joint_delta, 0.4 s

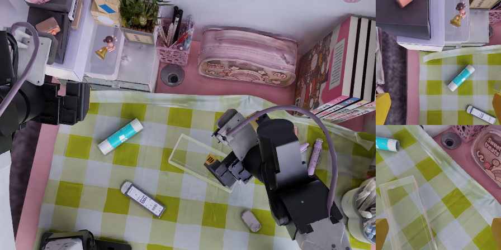R joints 27 67 47 -29 -13 -23, 270 -47 152, 46 50 -73, 79 -60 8, 94. L joints 13 78 97 -83 7 12, 281 275 296, 46 -1 -89, 0 -100 1, 94. Camera 106 16 955, 22 3 -97, 14 -99 0

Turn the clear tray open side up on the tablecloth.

R562572463612460447500
